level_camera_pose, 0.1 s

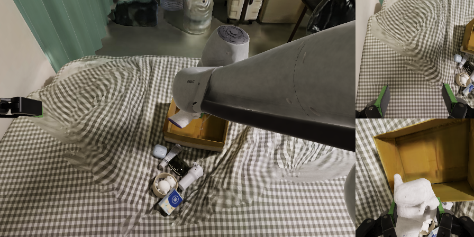R 49 650 468, -19 97 14, 90 23 -37, 63. L -332 408 286, -2 87 50, 100 0 5, 88. Camera 834, 0 83 55, 100 0 0
R512663367481597514590523463063 L417602322498587550600500505088

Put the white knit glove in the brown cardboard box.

R511676382475596513594527481023
